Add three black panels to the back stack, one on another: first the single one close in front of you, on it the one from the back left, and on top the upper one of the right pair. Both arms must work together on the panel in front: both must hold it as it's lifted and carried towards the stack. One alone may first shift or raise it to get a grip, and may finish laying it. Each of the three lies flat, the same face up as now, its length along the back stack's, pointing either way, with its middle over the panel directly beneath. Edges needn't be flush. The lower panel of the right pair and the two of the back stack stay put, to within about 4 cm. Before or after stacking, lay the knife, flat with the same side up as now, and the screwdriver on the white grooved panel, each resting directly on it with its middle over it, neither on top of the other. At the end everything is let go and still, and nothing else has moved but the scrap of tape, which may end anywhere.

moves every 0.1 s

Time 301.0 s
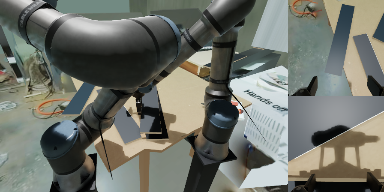C532 R496644433507600500498500600088 L396548425491589545597497525088

R500500500
R496499501
R496498501
R498498500
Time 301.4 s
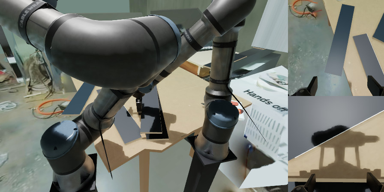C532 R495644433507600500499500600088 L396548425491589545597497525088

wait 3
R502500500500499500500
R503501499
R508501499500497500500
R513501498500496500500
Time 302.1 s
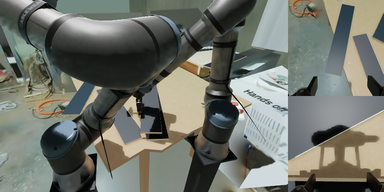C532 R496644433507600500498500600088 L396548425491589545597497525088

R518501498500494500500
R521500498500494500500
R520500499500494500500
R512478499500496500500
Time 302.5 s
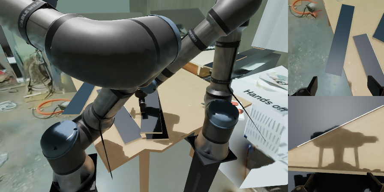C532 R500644432507600501493500600088 L396548425491589545597497525088

R504456499
R500457500
R498465500
R499478500
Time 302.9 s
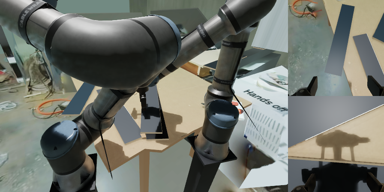C532 R501636432507600501492500600088 L396548425491589545597497525088

R500489500
R500494500
R500497500
hold
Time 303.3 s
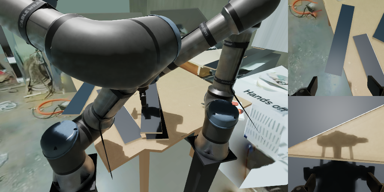C532 R501633432507600501492500600088 L396548425491589545597497525088

hold
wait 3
R495505501500501500500
R490508502500503500500
R486512503500504500500
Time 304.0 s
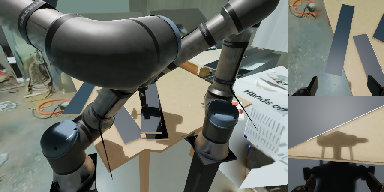C532 R500633432507600501492500600088 L396548425491589545597497525088

R483514503500505500500
R482515503500506500500
R481515503500506500500
R480515503500506500500
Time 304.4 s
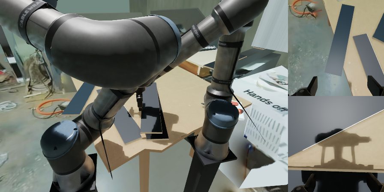C532 R496637433507600501497500600088 L396548425491589545597497525088

R480515503499506500500
R484512502499505499500
R490515501499504499500
R495517501
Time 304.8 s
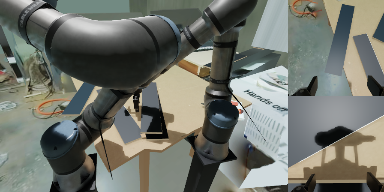C532 R492640434507600500501500600088 L396548425491589545597497525088

R499521500
R501520500
R506517500
R509513500
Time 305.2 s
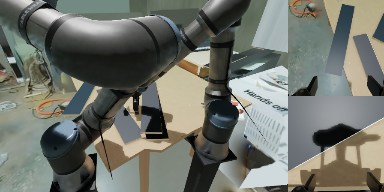C532 R492644434508600500502500600088 L396548425491589545597497525088

R513508499500499500500
R515505499
R518503498500497500500
R521501498500495500500
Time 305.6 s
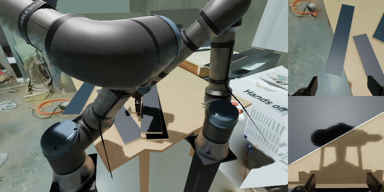C532 R495646434508600500500500600088 L396548425491589545597497525088

R518501498500496500500
R519500498500495500500
R520500498500494500500
R521500498500494500500
